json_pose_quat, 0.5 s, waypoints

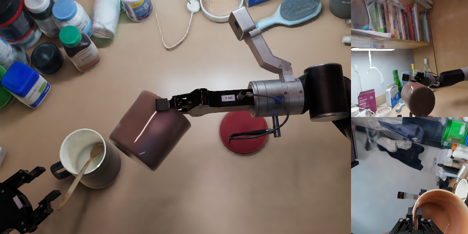R 417 2 232, 19 96 19, 20 15 -97, 7. L 361 217 213, 32 -94 16, -94 -34 -10, 38. Camera 139 -44 884, 36 5 -93, -28 -95 -16
{"right": {"position": [0.417, 0.002, 0.232], "rotation": [0.760, -0.635, 0.006, -0.140], "gripper": 0.007}, "left": {"position": [0.361, 0.217, 0.213], "rotation": [0.410, 0.508, -0.405, 0.640], "gripper": 0.038}}

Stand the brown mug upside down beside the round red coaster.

{"right": {"position": [0.415, 0.042, 0.260], "rotation": [0.811, -0.543, 0.204, -0.072], "gripper": 0.000}, "left": {"rotation": [0.411, 0.509, -0.406, 0.638], "gripper": 0.037}}
